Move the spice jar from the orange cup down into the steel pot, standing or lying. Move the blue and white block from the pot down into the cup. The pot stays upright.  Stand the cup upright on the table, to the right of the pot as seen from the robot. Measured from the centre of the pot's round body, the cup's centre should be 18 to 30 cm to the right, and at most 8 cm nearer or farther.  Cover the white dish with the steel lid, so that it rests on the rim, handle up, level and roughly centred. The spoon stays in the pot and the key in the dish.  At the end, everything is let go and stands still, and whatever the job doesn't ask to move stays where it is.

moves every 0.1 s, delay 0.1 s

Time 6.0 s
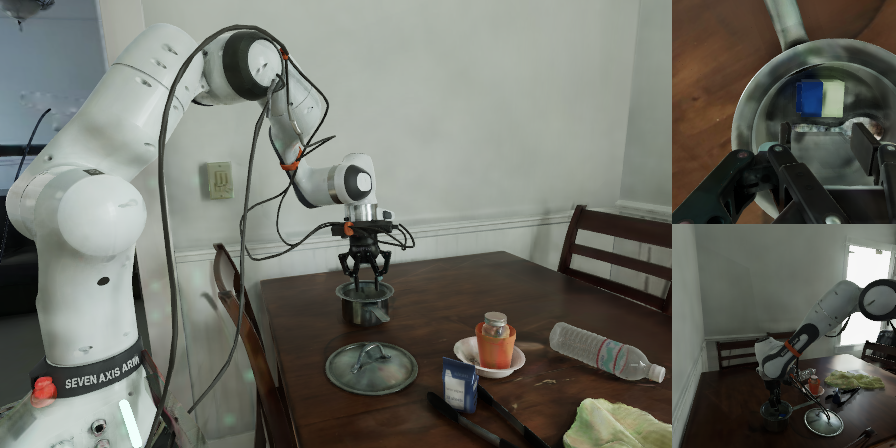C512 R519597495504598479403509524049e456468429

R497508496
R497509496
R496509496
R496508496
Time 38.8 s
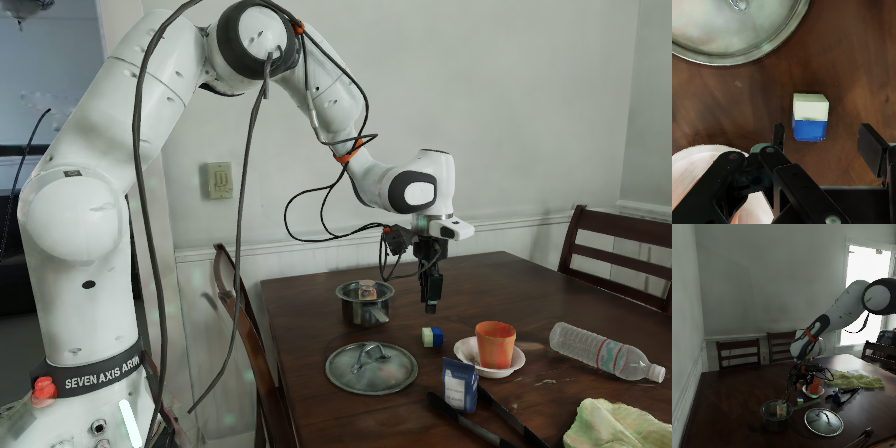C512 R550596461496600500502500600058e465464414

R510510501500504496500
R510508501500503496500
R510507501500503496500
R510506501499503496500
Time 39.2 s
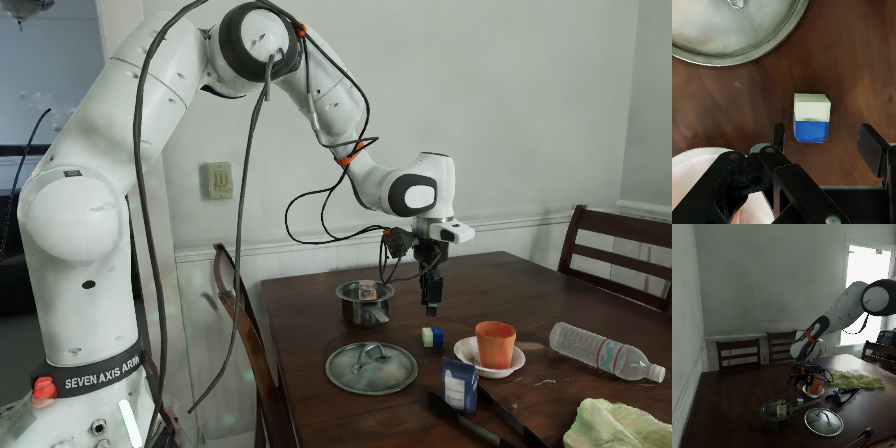C512 R551597461497600500503500600058e466465415

R508506500499502497500
R505505501
R503503501
hold
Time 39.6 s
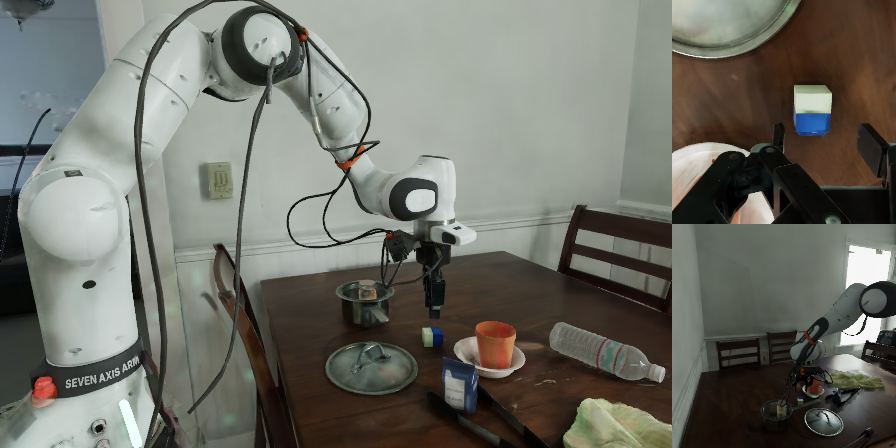C512 R553598461499600501505500600058e466466415

hold
R500498499
R500498498
R499499498
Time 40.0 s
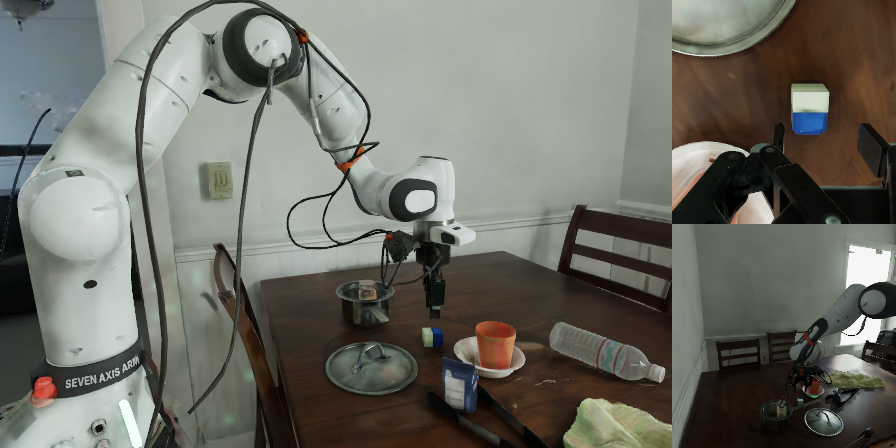C512 R553599462500600500506500600058e466466416

R499499498
R499499499
R498499499
R498499499
R498499499
R498499499
R498499499
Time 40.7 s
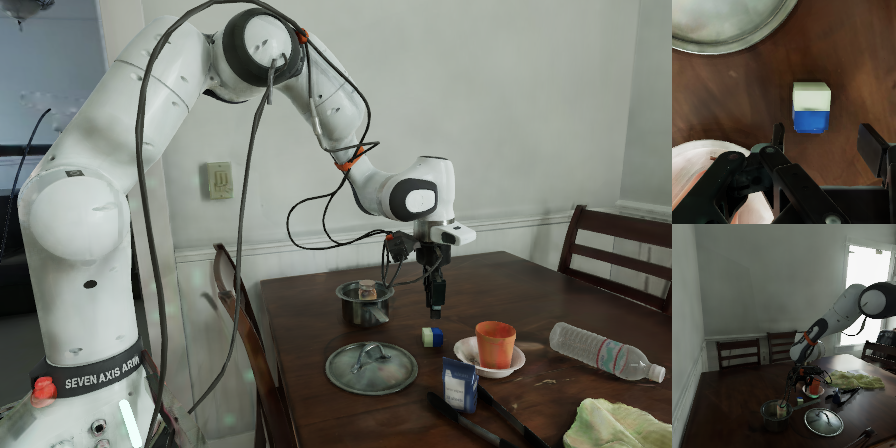C512 R553599461500600500505500600058e466466416

R498499499
R498499499
R498499499
R498499499
R498499499
R499509500
R500518500
R502524501
R504522503
R505522504
R506520505
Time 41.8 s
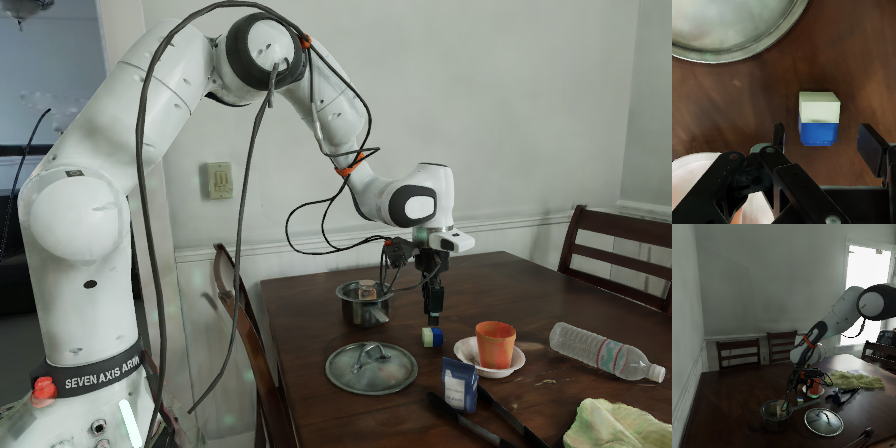C512 R552603460499600498505502600058e467468417

R507519505
R507518505
R508517506
R508516506
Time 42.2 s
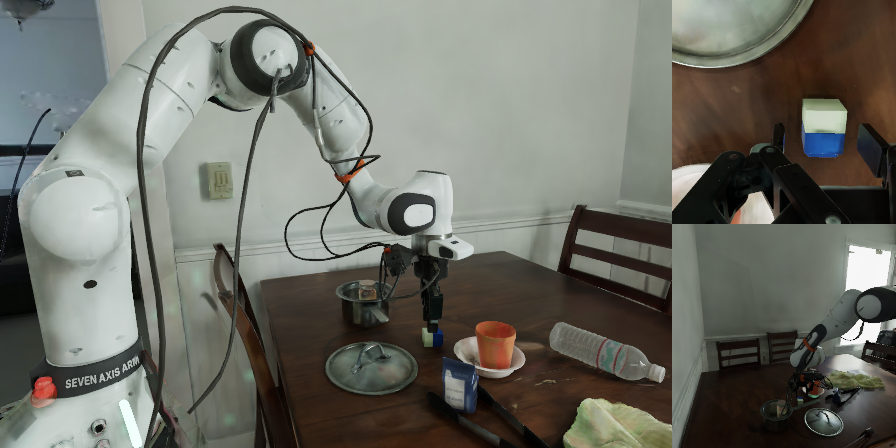C512 R551607460499600498505502600058e468470418

R508516506
R508514506
R508512507
R509509507
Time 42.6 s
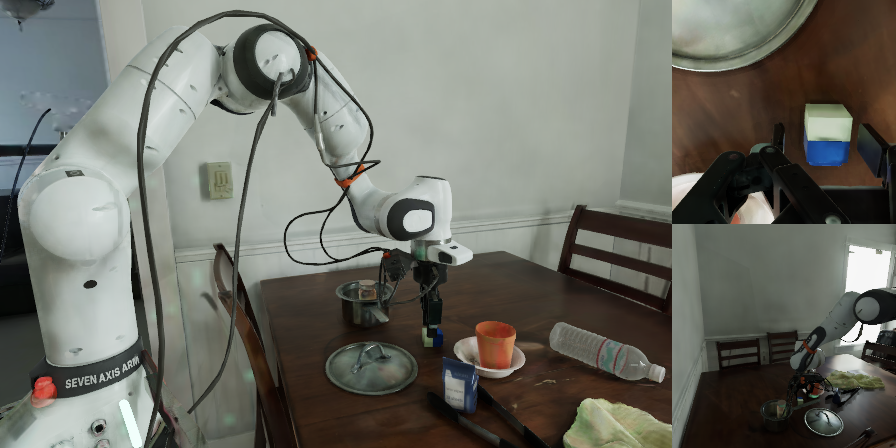C512 R551609460499600498505502600058e469471418

R509507507
R509507507
R509507507
R507507505
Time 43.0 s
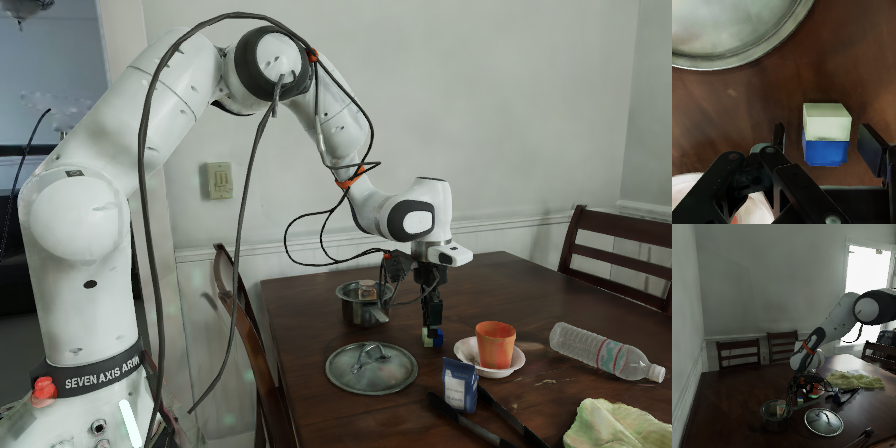C512 R552610460500600498505502600058e469472418

R505505504
R503503502
R501500502
R500499501
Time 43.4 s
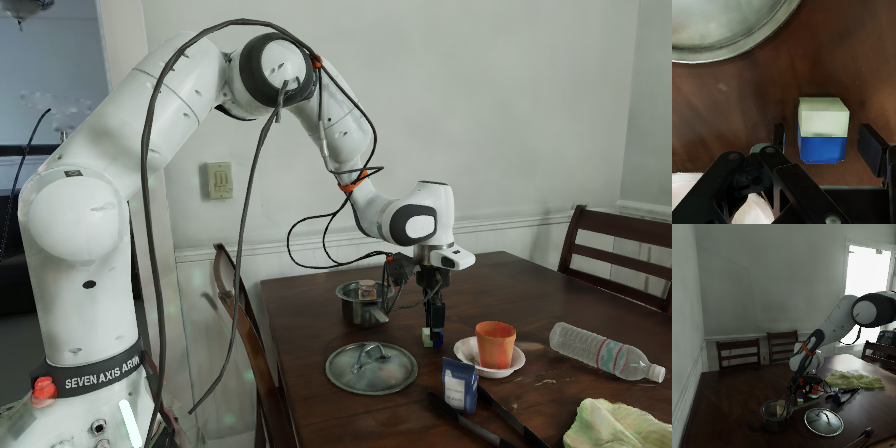C512 R553612461500600499505501600058e471474419

R499498501
R498498500
R498499499
R498499499
R498499499
R498499499
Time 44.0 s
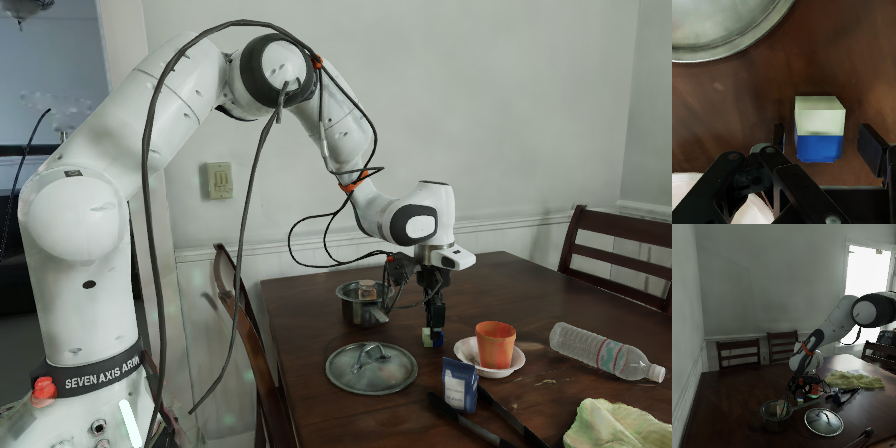C512 R553612462500600500506500600058e471474419

R498499499
R498499499
R498499499
R498499499
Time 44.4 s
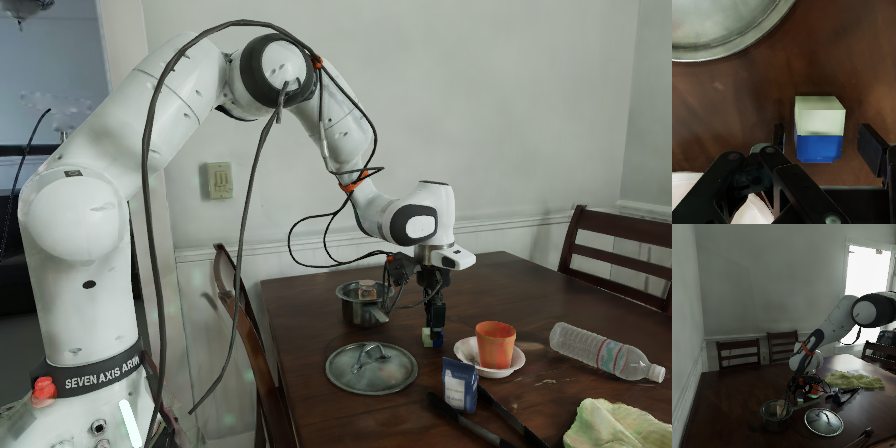C512 R553612462500600500505500600058e471474419

R498499499
R498499499
R498499499
R498499499
R499499499
R499498499
R499498499
R499498499
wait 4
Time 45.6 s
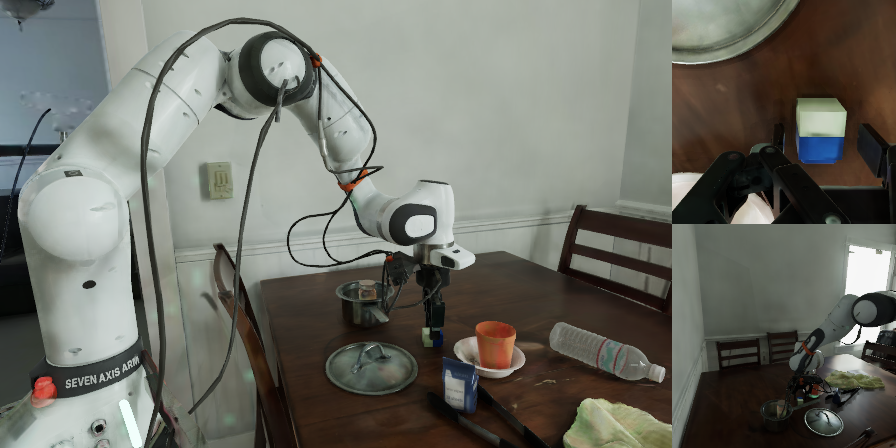C512 R553611461500600500505500600058e470473419

hold
R501500500500500500460
R501500500500500500460
R501500500500500500460
R501500500500500500460
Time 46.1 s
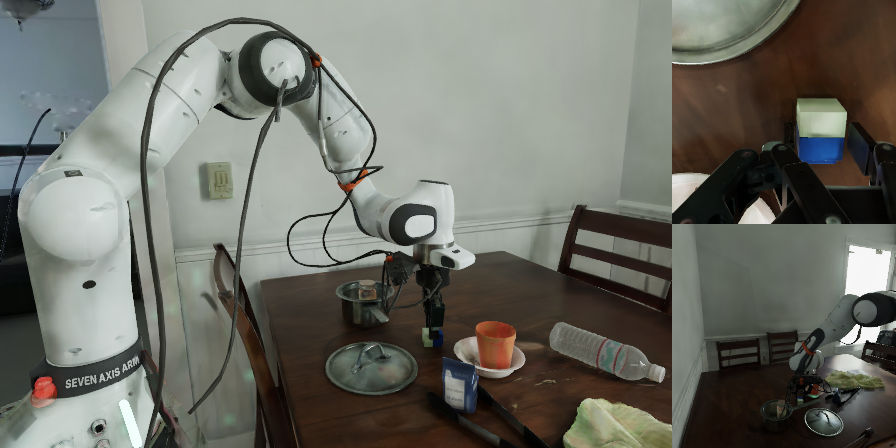C512 R553611461500600500505500600040e470473419

R501500500500500500465
R501501500500500500469
R501501500500500500469
R501501500500500500469
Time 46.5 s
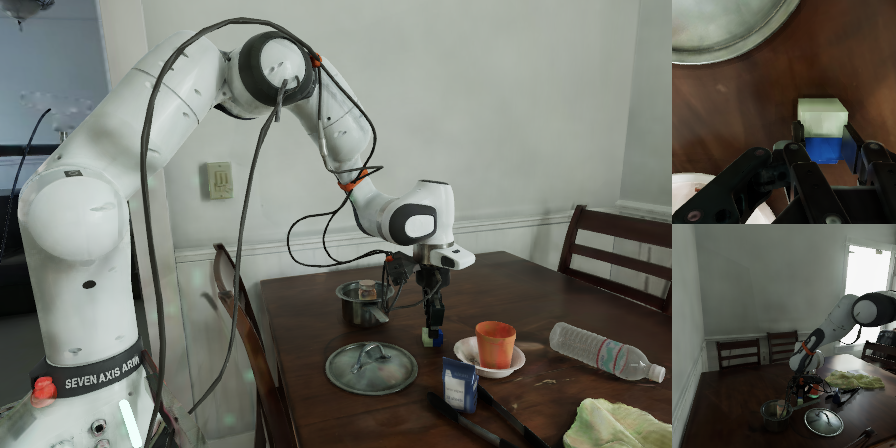C512 R553611461500600500505500600031e470472418

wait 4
R499487499
R497472497500498500490
R497451495500494500490
R496435492499491501490
R500428484499487501490
R505427477498484501490
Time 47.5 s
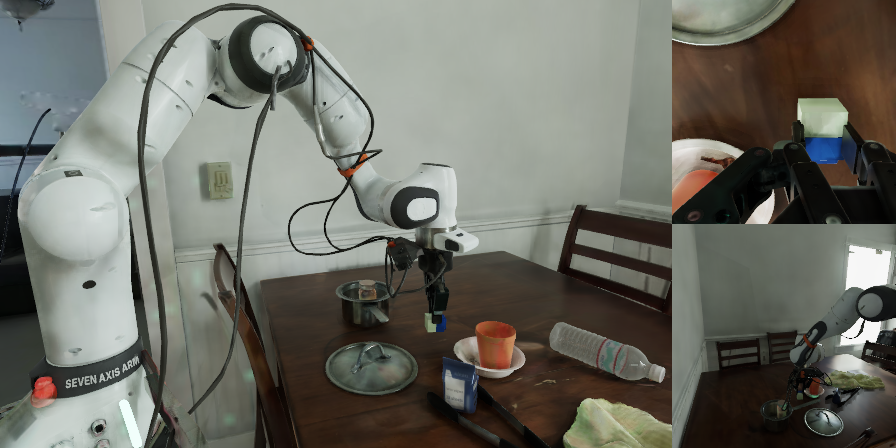C512 R555599462501600501499499600031e468467416

R514447468498485501490
R522467462497486501490
R527483460497487501490
R531496461497488501490
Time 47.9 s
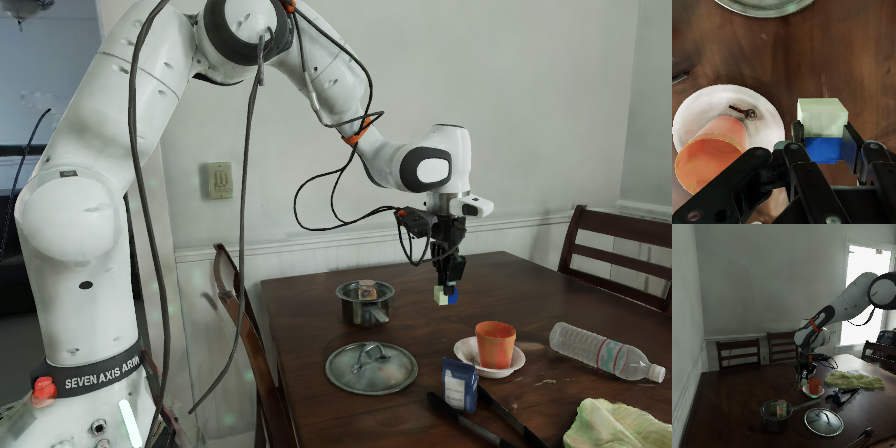C512 R560582454500600503485497599031e464460409

R533502464497489500490
R533506469497490500490
R528508478497492500490
R524508482497494501490
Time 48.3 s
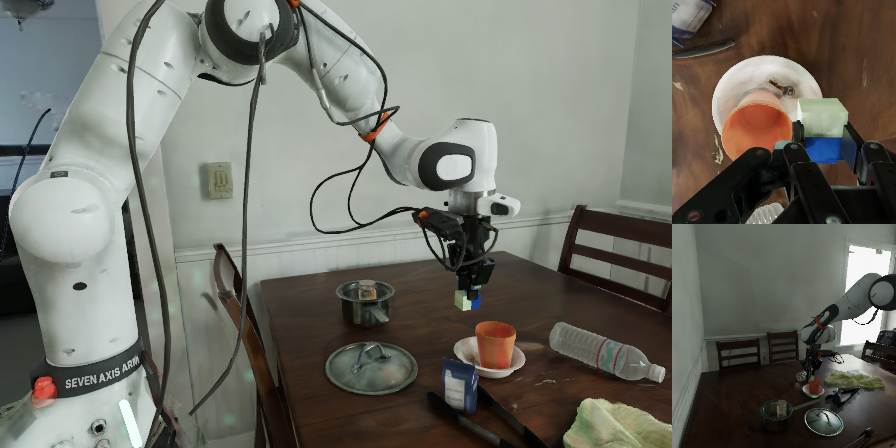C512 R568581443501600502475498597031e468461406

R521507486497494501490
R519505487497495501490
R517504488498496501490
R515504489498496501490
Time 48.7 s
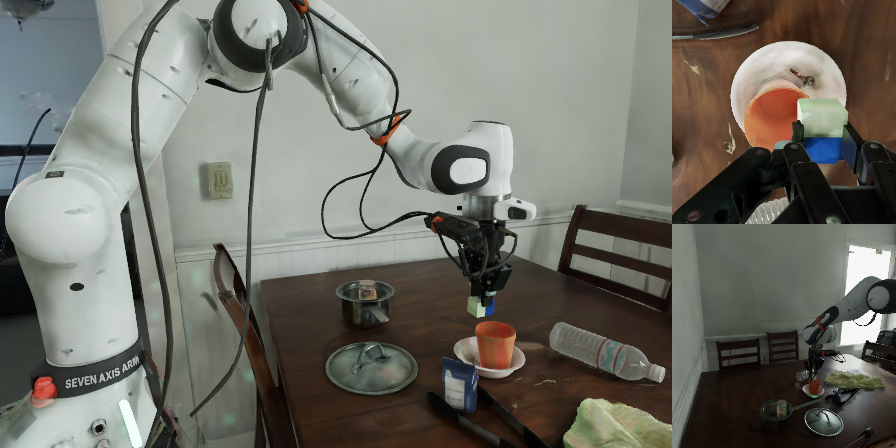C512 R573582439500600502471498596031e471463404

R514504490498497500490
R513504491498497500490
R512503492498497501490
R512503492498497501490
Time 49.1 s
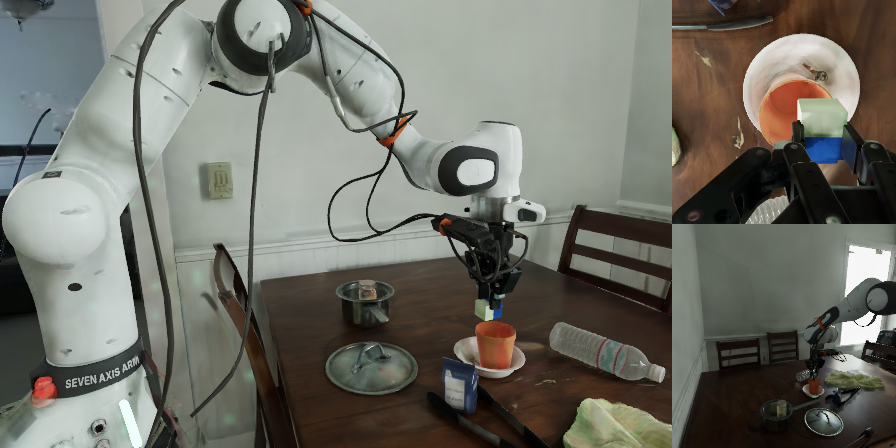C512 R575583436500600502468498595031e472464403

R511503494498498501490
R509503496
R507503497
R506503498
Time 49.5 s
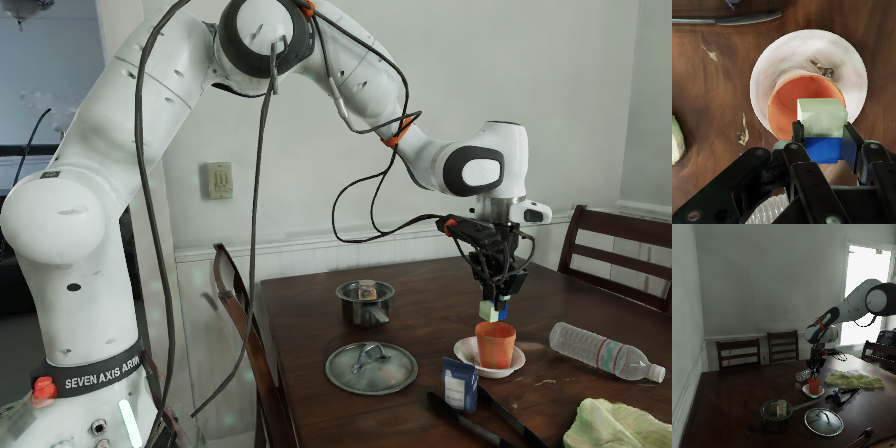C512 R577583434500600502467498594031e473465403

R505503498
R505503498
R504502498
R502501499
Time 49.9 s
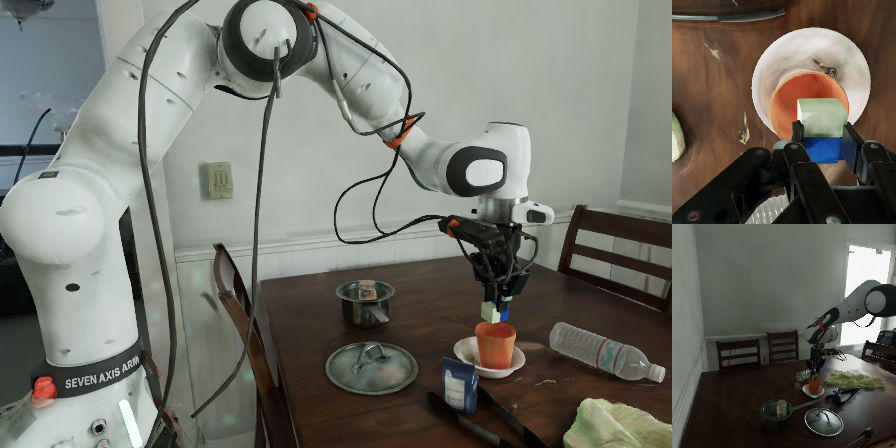C512 R578583434500600501466499594031e474466403

hold
hold
hold
hold
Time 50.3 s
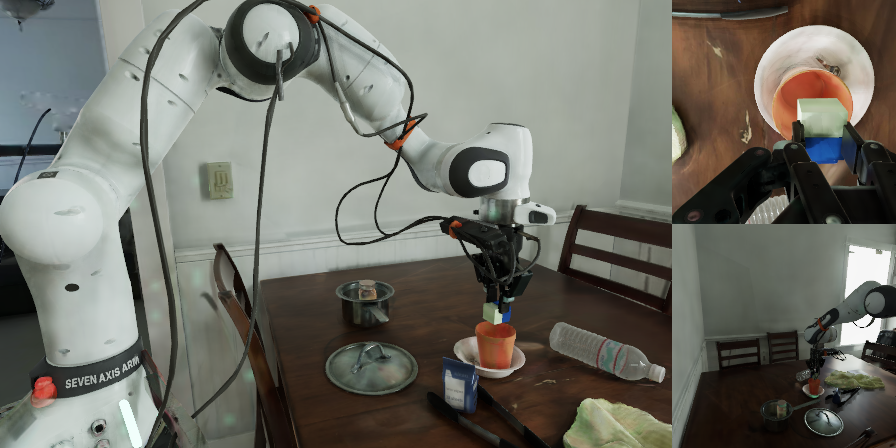C512 R579584434500600500466500594031e475467403

hold
hold
hold
R500508500
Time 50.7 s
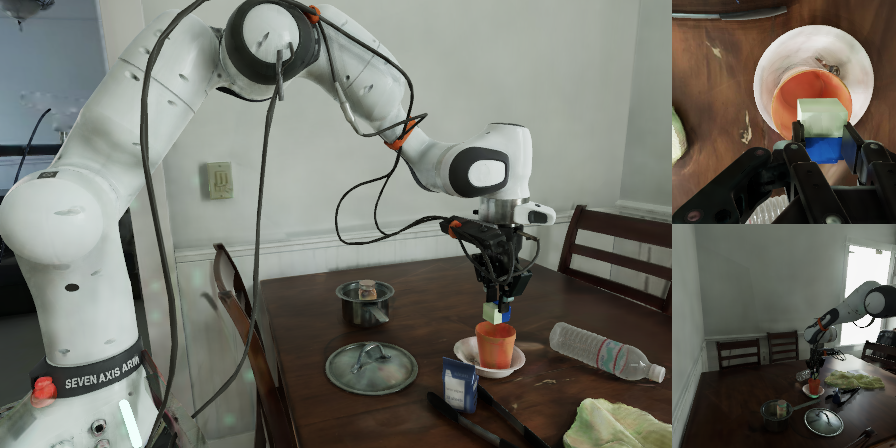C512 R579584434500600500466500594031e475467403

R501516501
R501521500
R501523501
R503522501
R506520502
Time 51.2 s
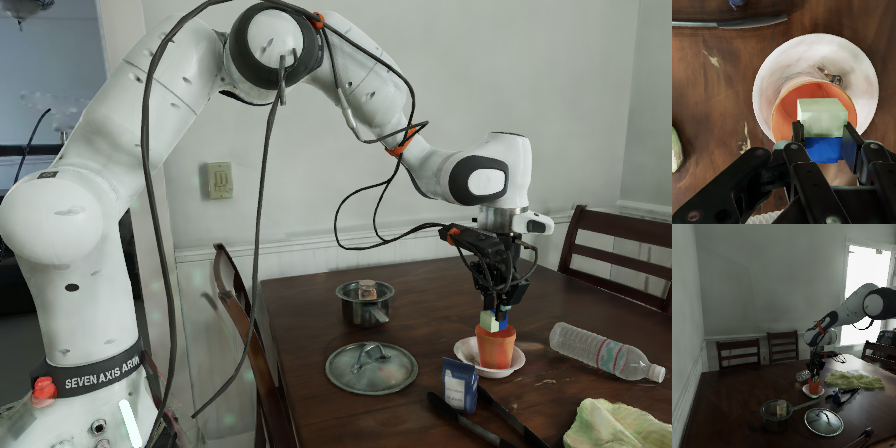C512 R577589433497600499466500594031e476469403

R507519503501500497490
R507518503501500497490
R507518503501500497490
R507518503501500497490
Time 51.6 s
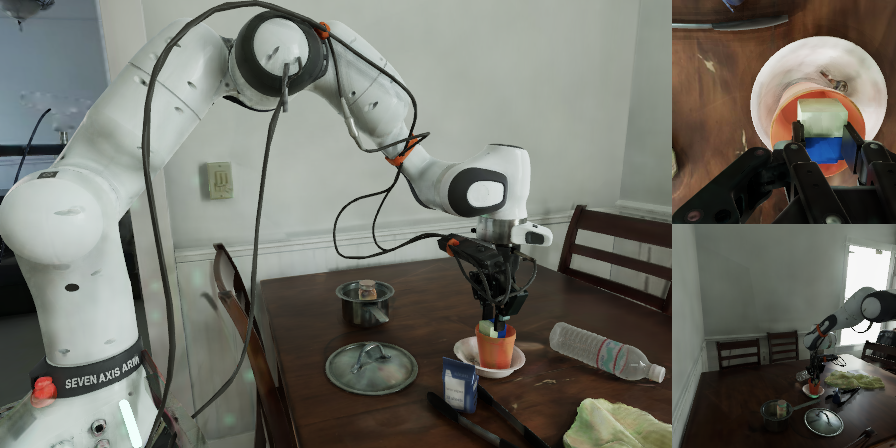C512 R577594433497600499466500594031e478471404

R508517503501500497490
R508516503501500497490
R508514503501500497490
R507513503501500497490
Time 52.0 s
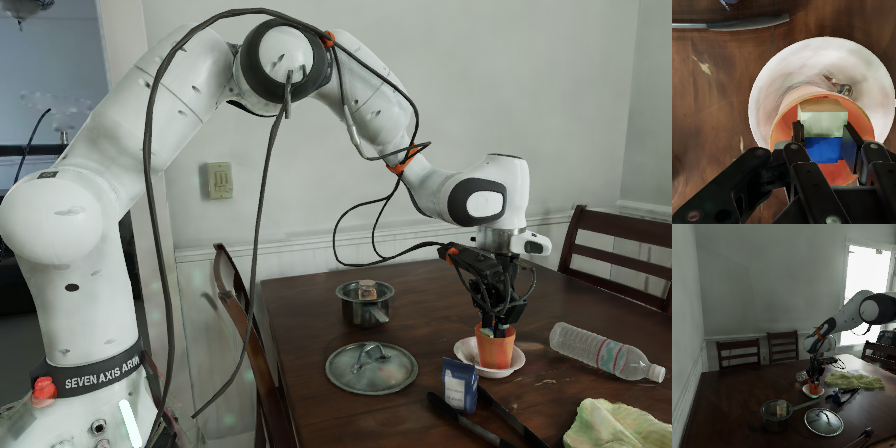C512 R577598433497600499466500594031e479473404

R507512503501500497490
R506512503502500497490
R506510503502500497490
R506508502502500497490
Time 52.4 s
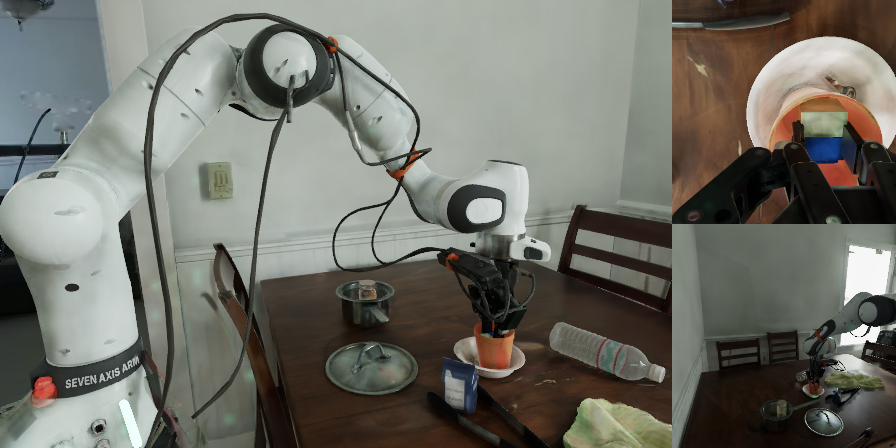C512 R577601433497600499466500594031e479475405

R506505502502500497490
R506504502502500497490
R506503502502500497490
R506503502501500497490
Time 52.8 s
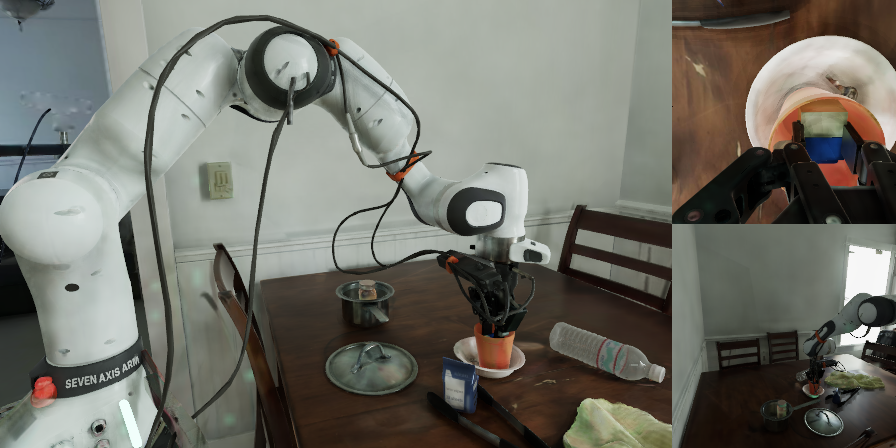C512 R577601433498600499466501594031e480475405

R504503502
R502503501
hold
hold
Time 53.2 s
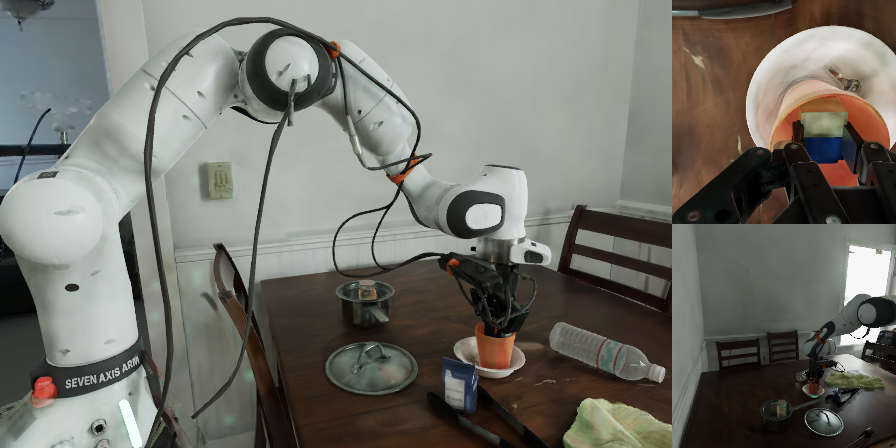C512 R578602434500600499466501594031e480476405

hold
R498499501
R498499501
R498499501
R498499501
R498499500
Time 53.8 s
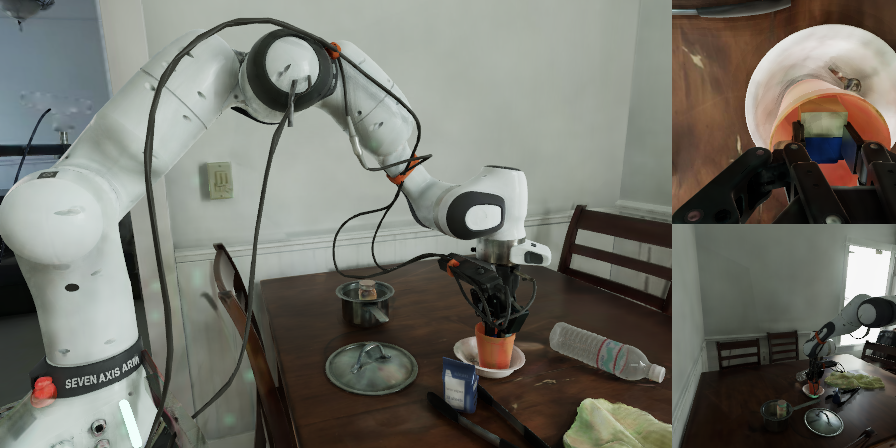C512 R578603434500600500466501594031e480476405

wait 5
R500498499
R500498499
R500498499
R500498499
hold
hold
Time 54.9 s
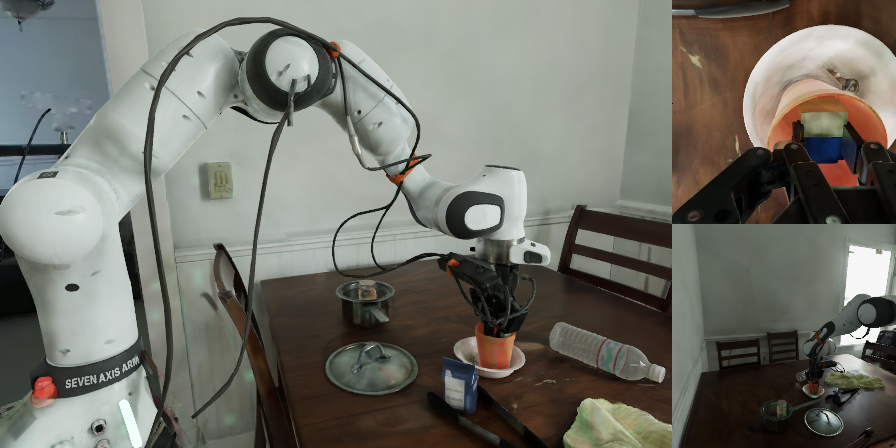C512 R578602434500600500466500594031e480476405

hold
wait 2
R499500500500500500514
R499500500500500500506
R500500500500500500506
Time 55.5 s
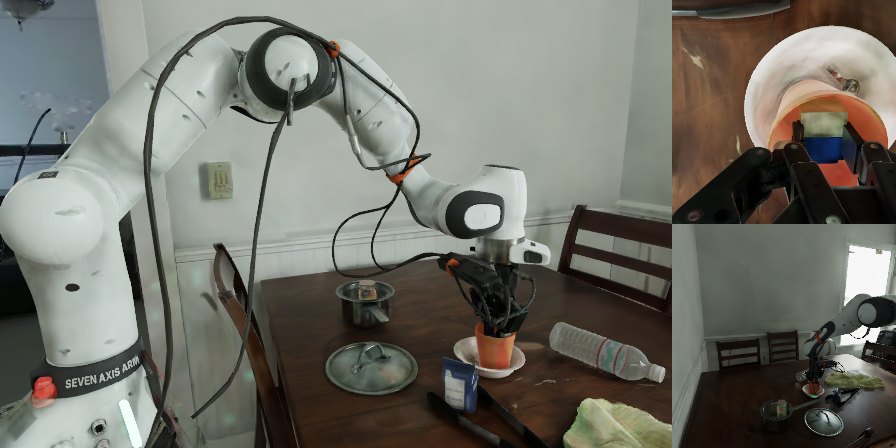C512 R578602434500600500466501594032e480476405

R500500500500500500505
hold
hold
hold
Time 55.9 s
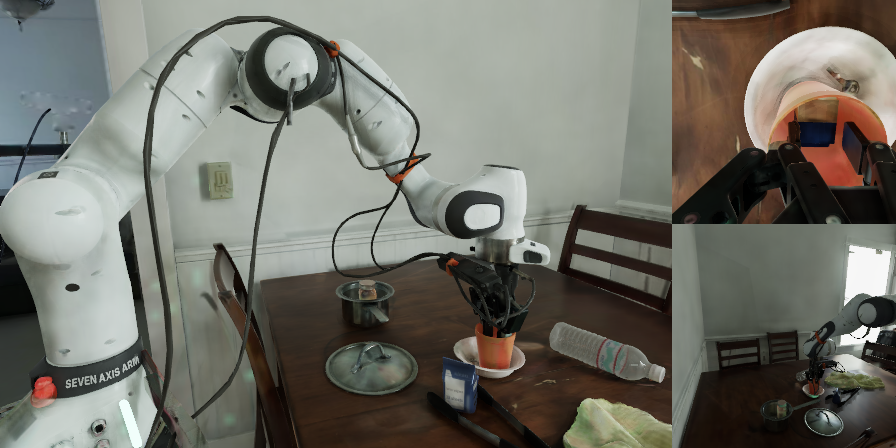C512 R578602434500600500466501594037e480475405

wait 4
R499495500
R498490499
R498485499
R498482499
R497480499
R496480499
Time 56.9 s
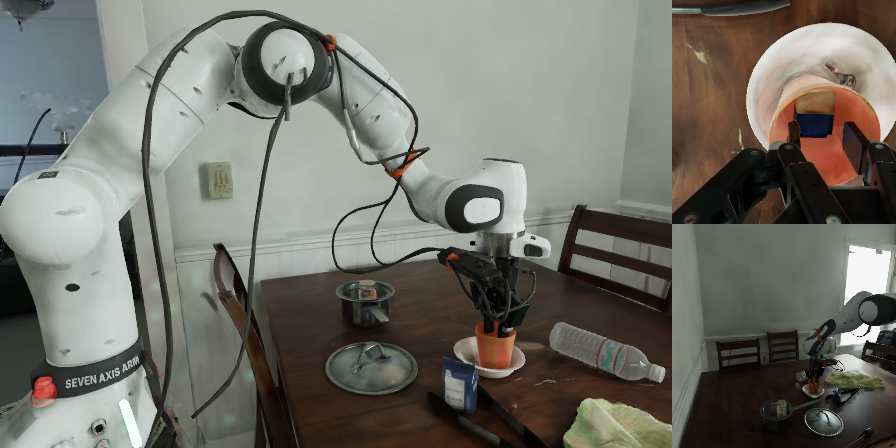C512 R579598434502600500466500594037e479473405

R496477499
R496474498
R496480498
R496487498
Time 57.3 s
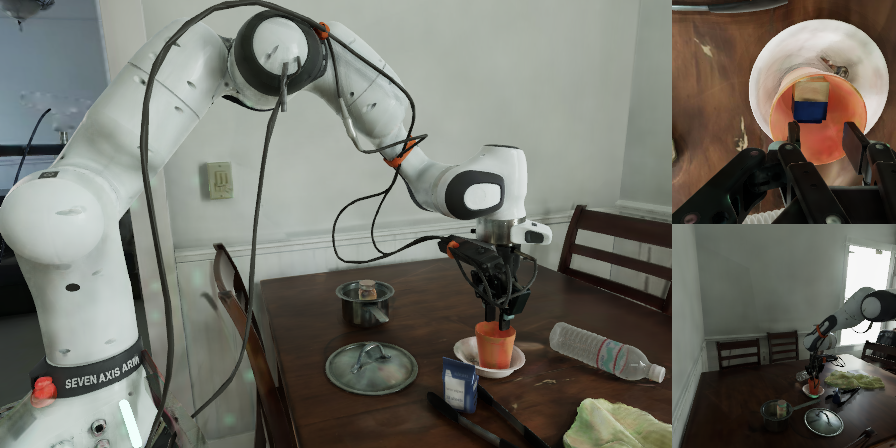C512 R579592434502600501466500594037e477471404

R495495498499500503540
R495500497499500503540
R496501497499500503540
R496501498499500502538
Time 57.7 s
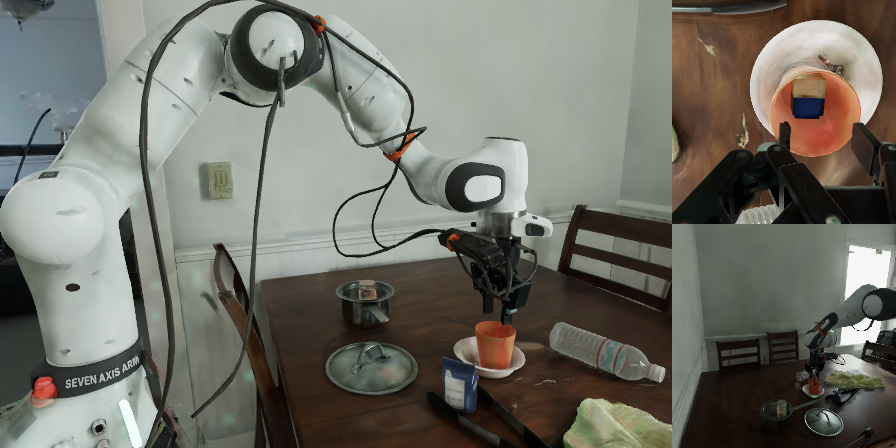C512 R579590434502600501466500594054e476469404

R498500498499500502529
R500499499500500501520
R501499499500500500511
R502499500
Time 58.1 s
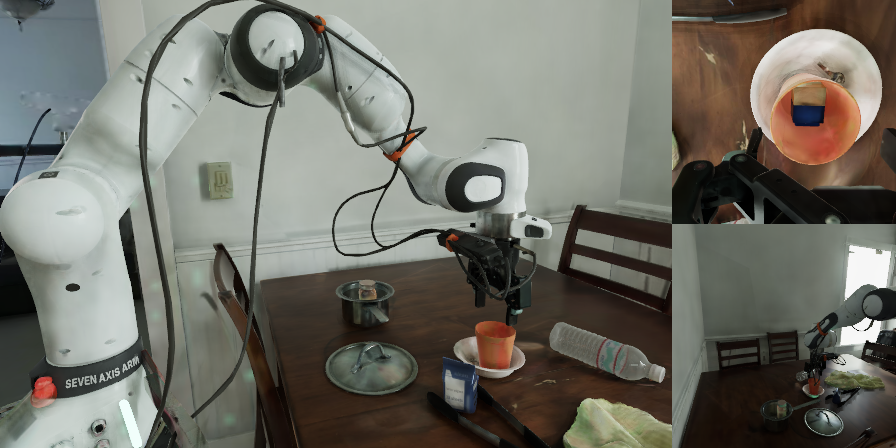C512 R578590434500600500466500594087e476469404

R502499500
R502499500
R502499500
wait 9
R501509502
R502517502
R503517502
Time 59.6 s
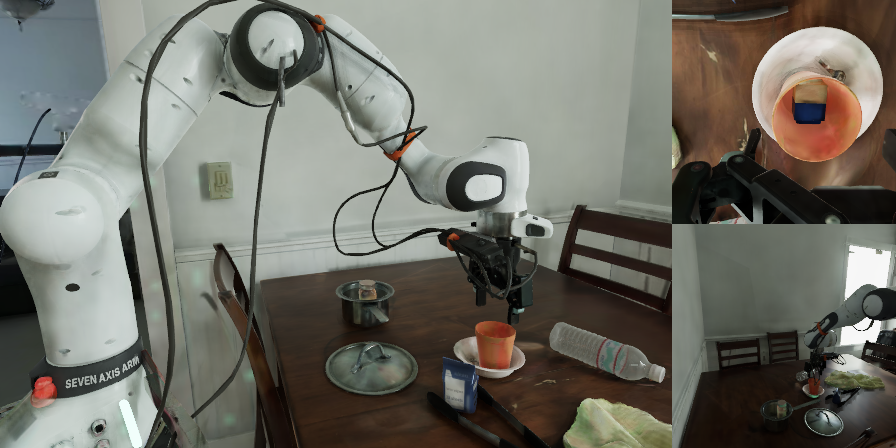C512 R578590434500600500466500594088e476469404

R503521502
R505522503
R506521504
R507517504
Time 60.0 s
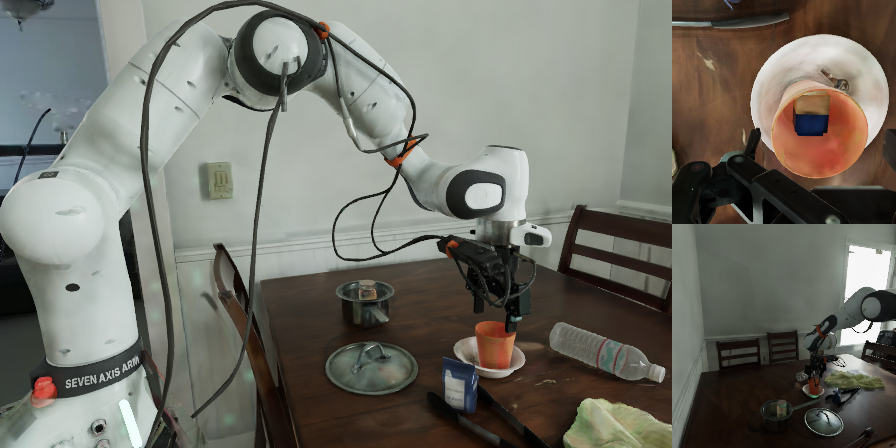C512 R577594433498600499466500594088e477471404

R507515504
R507514504
R506514503
R506515503
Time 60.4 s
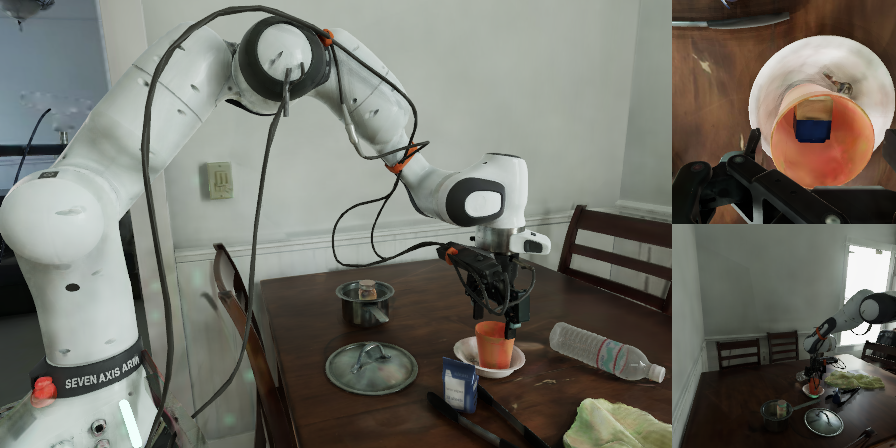C512 R577597433498600499466500594088e478473404

R506516503
R506513503
R506510504
R506508504
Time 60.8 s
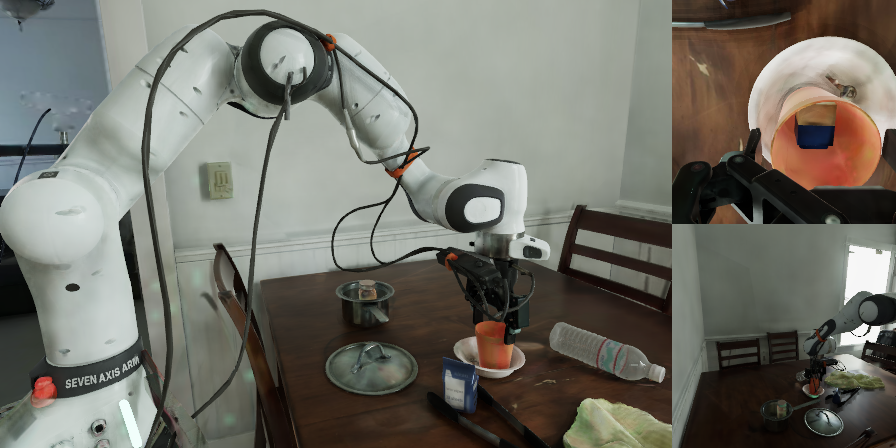C512 R577600433498600499466500594088e479474405

R506506504
R506506504
R505505503
R503504502
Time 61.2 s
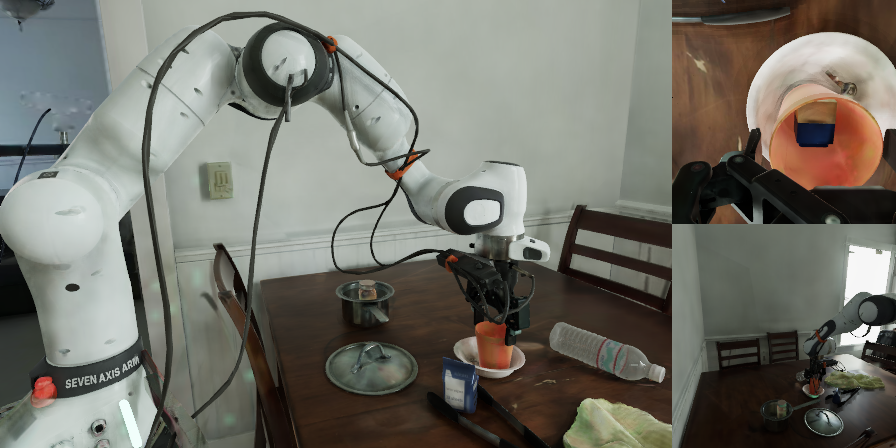C512 R577601433500600499466500594088e479474405

R502502502
hold
hold
hold
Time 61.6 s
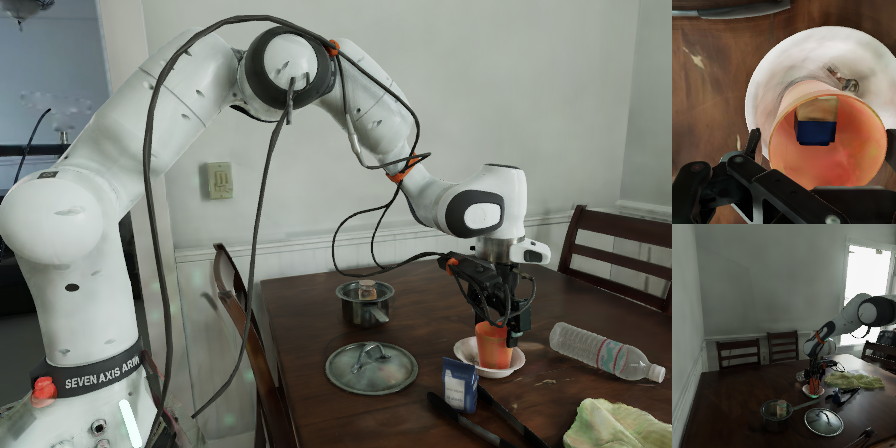C512 R578602434500600500466500594088e480475405

hold
hold
hold
R499500499500500501460
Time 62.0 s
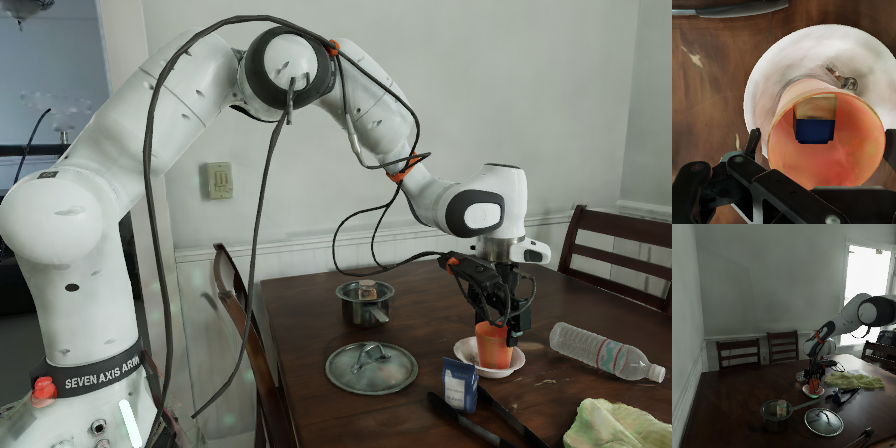C512 R578602434500600500466500594088e480475405

R499500499500500501460
R499500499499500501460
R499500499499500501460
R498500499499500501460
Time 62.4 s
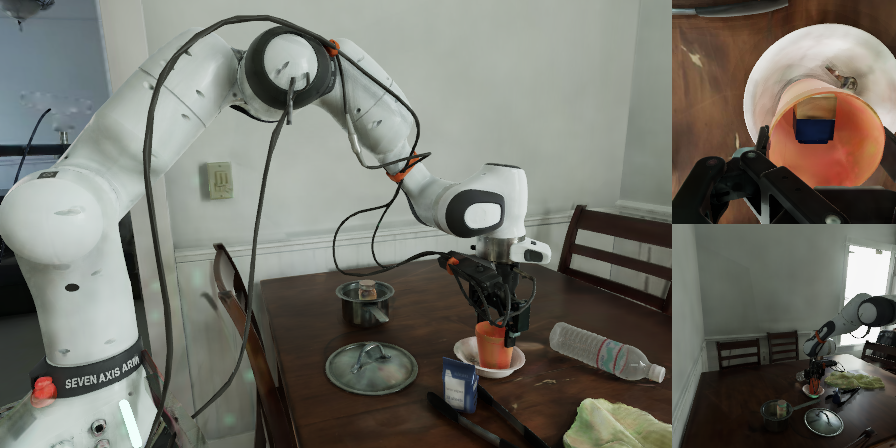C512 R578601434500600501466500594076e480475405

R498500499499500501460
hold
hold
hold
hold
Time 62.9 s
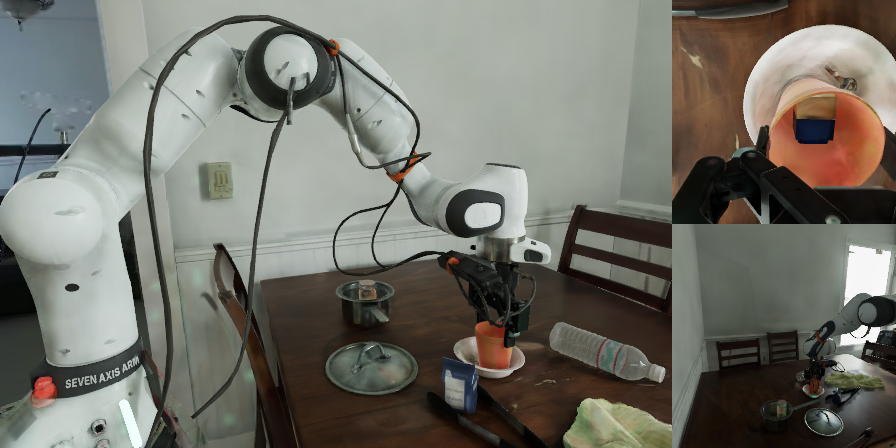C512 R578601434500600500466500594076e480475405

R498488499
R496475498
R496462500
R494451501
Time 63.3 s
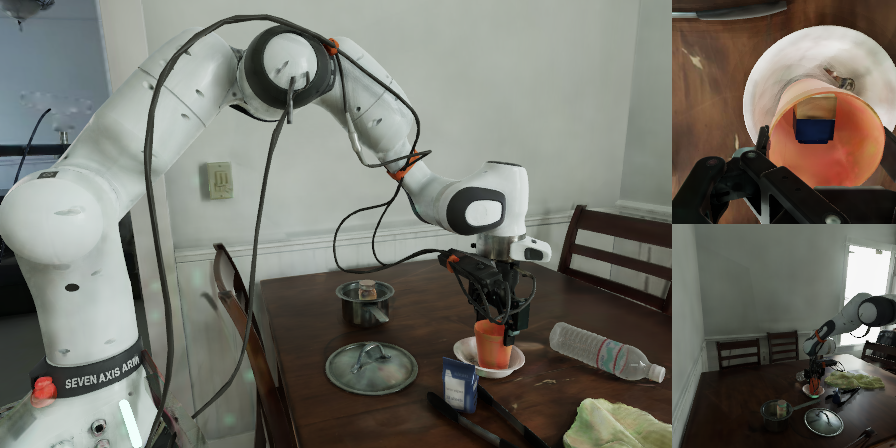C512 R578600434499600500466499594076e479474405

R490454513499498499490
R486462525499497499490
R484475526499497499490
R482487532498496499490
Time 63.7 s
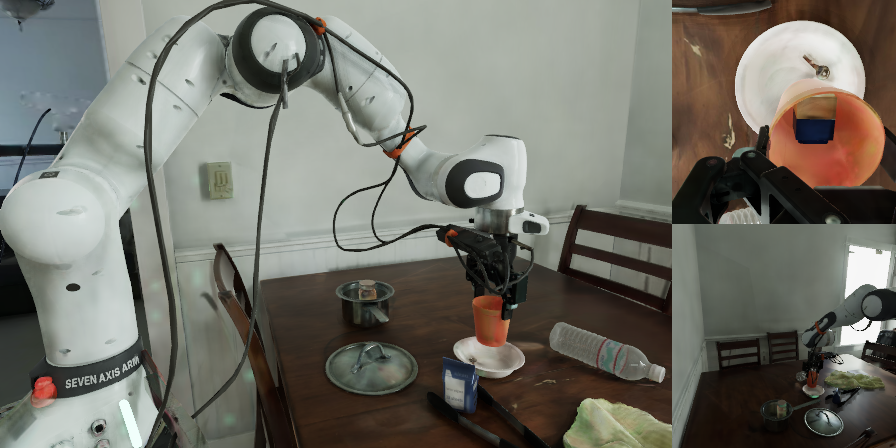C512 R577588439499600502464498593076e476470405

R481494534498497499490
R480497538498497499490
R485496527498498499490
R486496527498498499490
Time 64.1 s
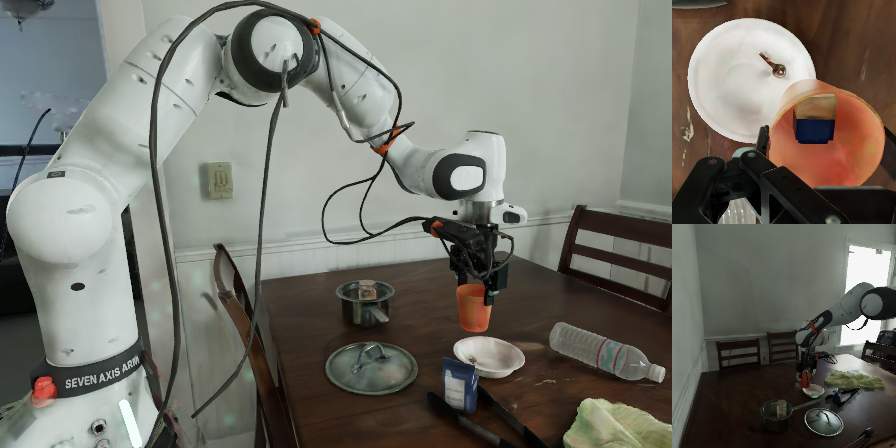C512 R572587451499600502459498591076e473469409

R486496529498498499490
R485496535498497499490
R489496527498498499490
R490502530498498499490
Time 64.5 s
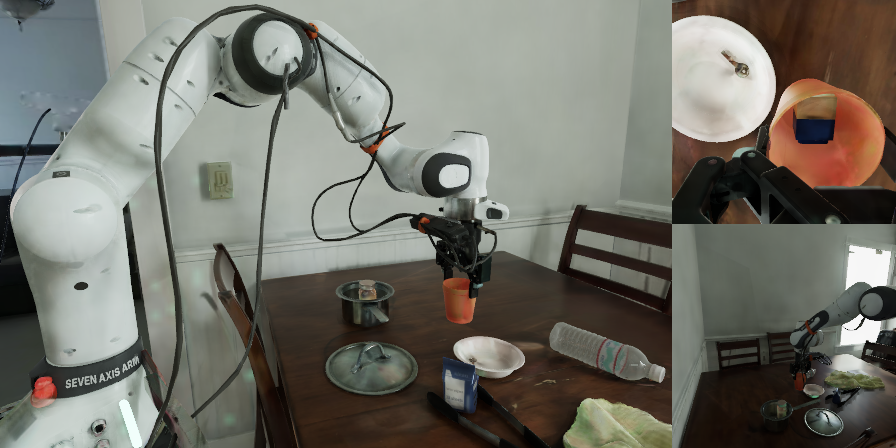C512 R567586461499600502455497589076e472469412

R491509531497497498490
R492514534497497498490
R495512526498498498490
R499517517498498498490
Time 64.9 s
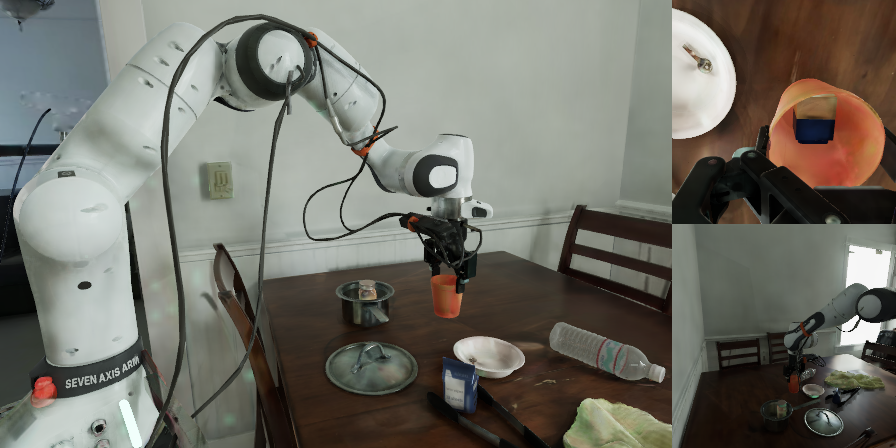C512 R563588471498600501451498587076e471471415

R504520506
R506522501499499498490
R507521501499499497490
R508518502500498496490
